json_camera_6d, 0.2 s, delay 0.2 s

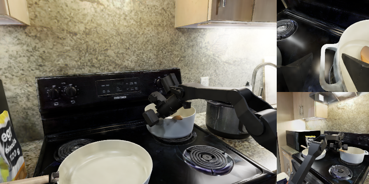R 55 124 779, -56 53 64, 65 -20 74, 65. Camera 417, -2 -97 -26
{"arm": {"position": [0.055, 0.124, 0.779], "rotation": [-0.517, -0.825, 0.229, 0.646, -0.201, 0.737], "gripper": 0.065}}

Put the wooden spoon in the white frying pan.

{"arm": {"position": [0.057, 0.114, 0.772], "rotation": [-0.512, -0.831, 0.219, 0.646, -0.204, 0.736], "gripper": 0.065}}
